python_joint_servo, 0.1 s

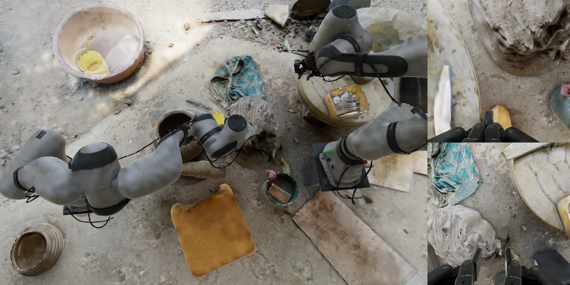R joints 33 -26 -6 -156 -3 130 47, 330 -442 529, 0 0 -100, -30 -95 0, 35. L joints 60 -60 -131 -83 -50 121 -40, 70 -98 348, 0 -1 -100, -34 -94 0, 0. Camera -230 -1 1448, 30 -1 -95, -9 -100 -2
right.servo_j([0.578, -0.453, -0.111, -2.720, -0.060, 2.264, 0.815])
right.gripper.move(0.035)
left.servo_j([1.044, -1.055, -2.292, -1.455, -0.874, 2.113, -0.703])
left.gripper.move(0.000)

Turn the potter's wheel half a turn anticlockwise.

right.gripper.move(0.034)
left.servo_j([1.039, -1.050, -2.285, -1.477, -0.869, 2.112, -0.692])
